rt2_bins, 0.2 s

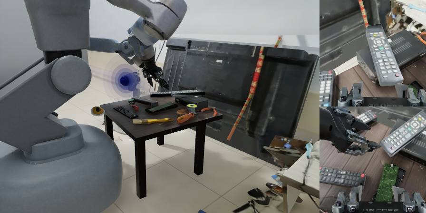R 421 -26 126, 43 25 -87, 50 -87 0, 53. L 533 47 87, 58 -38 -72, -54 -84 1, 57. Camera -199 -1060 448, 49 80 -34, 85 -52 0

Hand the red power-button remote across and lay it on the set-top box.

0 128 135 128 130 125 150 108 111 141 128 130 130 112 114
